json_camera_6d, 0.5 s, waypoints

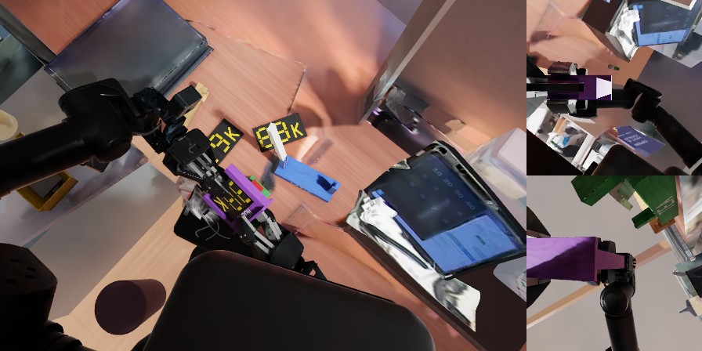R -26 77 720, -61 -79 -13, -57 54 -62, 34. L -78 25 720, 70 71 0, -56 55 -62, 7. Camera 853, 0 -20 -98
{"right": {"position": [-0.026, 0.077, 0.720], "rotation": [-0.555, 0.299, 0.777, -0.571, 0.542, -0.617], "gripper": 0.034}, "left": {"position": [-0.078, 0.025, 0.720], "rotation": [0.442, -0.431, -0.787, -0.560, 0.552, -0.617], "gripper": 0.007}}

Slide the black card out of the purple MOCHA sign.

{"right": {"position": [-0.026, 0.077, 0.719], "rotation": [-0.554, 0.299, 0.777, -0.570, 0.544, -0.616], "gripper": 0.000}, "left": {"position": [-0.102, 0.001, 0.719], "rotation": [0.442, -0.432, -0.786, -0.559, 0.553, -0.618], "gripper": 0.000}}
